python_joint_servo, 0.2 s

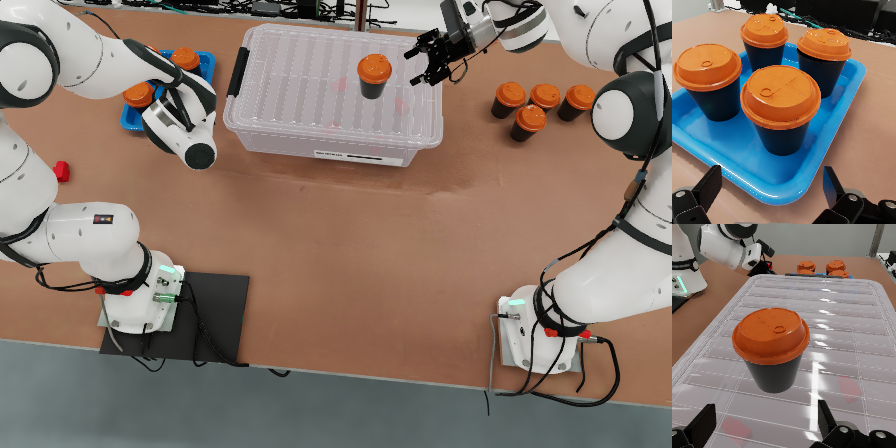R joints 18 26 0 -101 64 115 -119, 575 -132 248, -16 81 -57, 98 19 0, 89. L joints 9 12 -26 -154 119 129 -160, 476 510 77, 69 45 -57, 55 -84 -1, 89. Camera -202 -2 1038, 37 2 -93, 9 -100 1
right.servo_j([0.315, 0.449, 0.002, -1.759, 1.122, 2.002, -2.069])
right.gripper.move(0.089)
left.servo_j([0.155, 0.214, -0.459, -2.680, 2.082, 2.247, -2.787])
left.gripper.move(0.089)

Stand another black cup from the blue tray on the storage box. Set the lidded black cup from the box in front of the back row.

right.servo_j([0.350, 0.470, 0.013, -1.746, 1.138, 2.042, -2.056])
left.servo_j([0.183, 0.278, -0.431, -2.611, 2.134, 2.256, -2.770])
